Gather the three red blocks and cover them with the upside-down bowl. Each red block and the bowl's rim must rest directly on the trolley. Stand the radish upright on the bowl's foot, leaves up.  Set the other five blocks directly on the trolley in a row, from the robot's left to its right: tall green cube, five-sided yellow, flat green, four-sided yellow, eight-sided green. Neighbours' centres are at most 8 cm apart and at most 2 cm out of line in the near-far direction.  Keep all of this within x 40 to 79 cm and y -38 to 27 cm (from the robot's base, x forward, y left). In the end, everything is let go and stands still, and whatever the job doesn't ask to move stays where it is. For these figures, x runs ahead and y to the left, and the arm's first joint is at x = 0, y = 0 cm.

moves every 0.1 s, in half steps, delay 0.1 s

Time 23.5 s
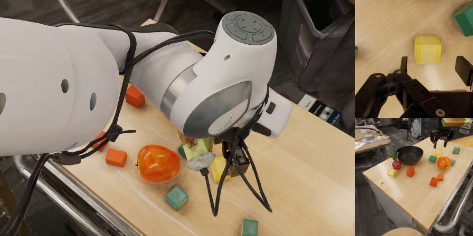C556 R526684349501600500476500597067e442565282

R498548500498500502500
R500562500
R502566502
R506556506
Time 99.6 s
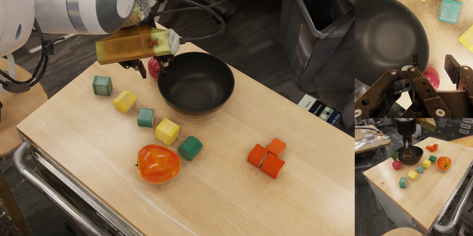C556 R491676397522598500402522498040e433568296

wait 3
R508528502
R514554504
R518566504
R518570506
R516558506
R514542506
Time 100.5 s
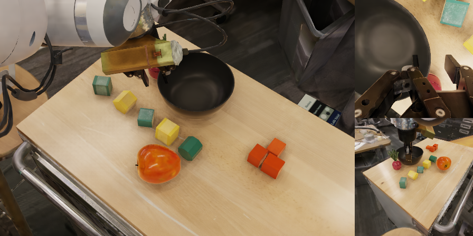C556 R493684397521598500402521498040e435569298

R512526506
R512516506
R510510504500502500460
R510508504500502500460
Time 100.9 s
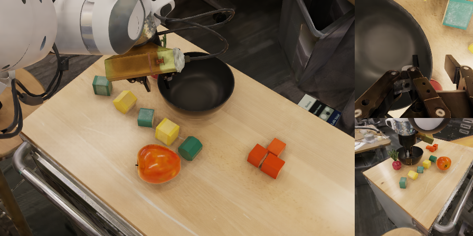C556 R493688397521598500402521497038e437571299

R510506504500502500464
R508506506500502500473
R506506506500502500483
R506504506500502500492
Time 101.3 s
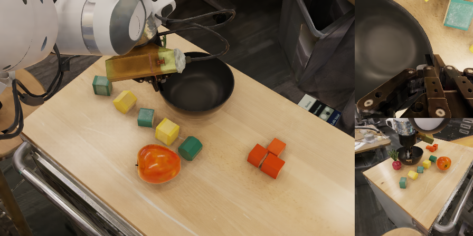C556 R494688397521598500402521498006e437571299

R518464492502504504500
R532420478504506510500
R542380468512510522500
R544348454516510532497
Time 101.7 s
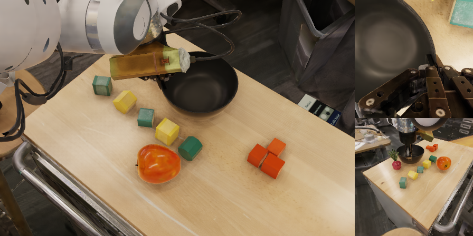C556 R496686397521598501402521500004e437571299

R538352450518510540497
R530368450520510544497
R520400460522508548497
R516424470524508548497
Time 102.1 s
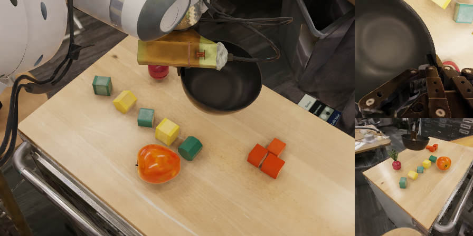C556 R507666390503599511401502512004e438566290

R518438474526508550497
R522444476526508550497
R530444478528508550497
R536446480528508548497
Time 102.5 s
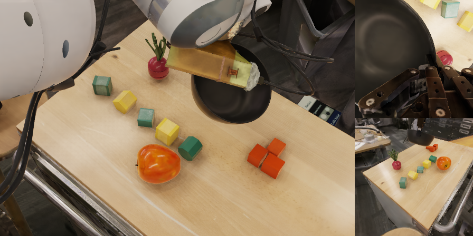C556 R512658384482595524404477519004e442566286

R542448482530508548497
R544450484530508548497
R546452486532508548497
R548454486532508548497
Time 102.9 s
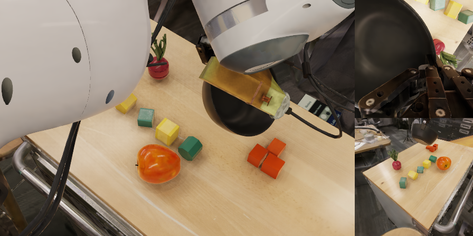C556 R520653378465585538414454523004e449569283

R550456488534508548497
R550456488534508548497
R550454490534508548497
R548450490534508548497
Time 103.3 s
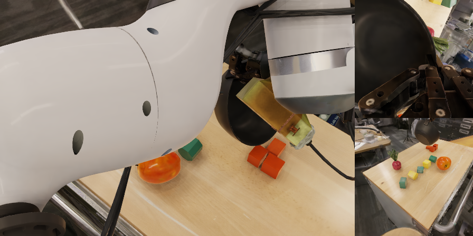C556 R528650374451570553430433523004e459575281

R546446492534508546497
R544444492534510548497
R540444494534510548497
R538444494534510548497
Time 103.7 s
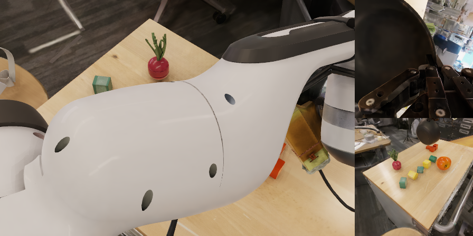C556 R536648370443550566448417518004e469583279

R534446496534510548497
R530448496534510548497
R526452498536512548497
R522454498536512548497
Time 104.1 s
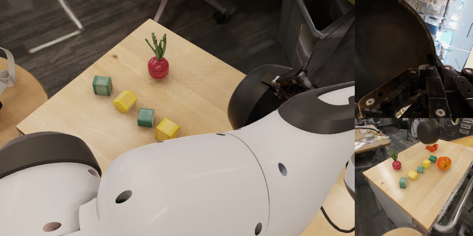C556 R542645368441527576469405510004e477591275

R514466498534510546497
R506478498532510542497
R498488500530508538497
R492492502528508536497
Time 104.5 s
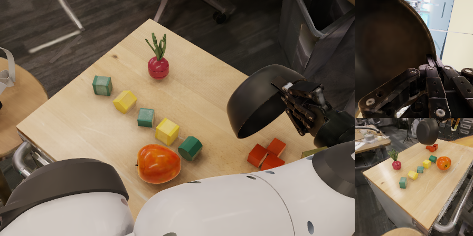C556 R546647367444505583490401499004e482597272

R488490502526506530497
R488486502524504526497
R488480500520502520497
R490474498518502516497
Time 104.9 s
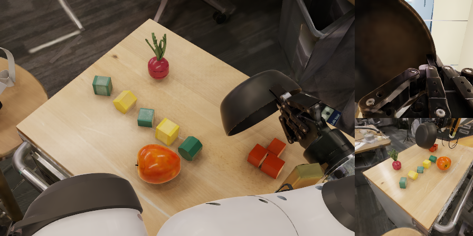C556 R546652368449491585503400492004e484601270

R494480494516500512497
R494486490514500508497
R496490488514498506497
R498490488514498504497
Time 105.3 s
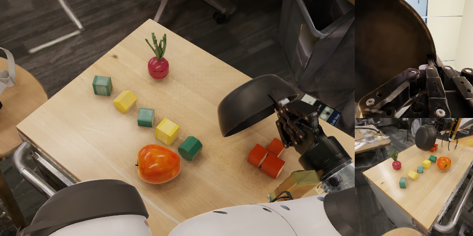C556 R546655368450487586508401490004e485604270

R498486488514498502497
R498484490514498500497
R500480490514498498497
R500478492512496498497
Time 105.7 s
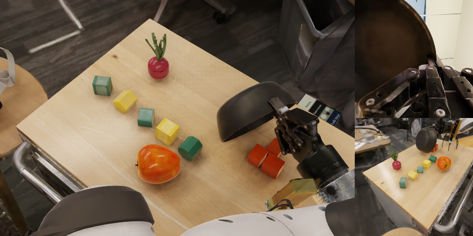C556 R546659366451486586510401489004e486606269

R500482492512498498497
R502488490512498498497
R502488490510498498497
R502486492510498498497
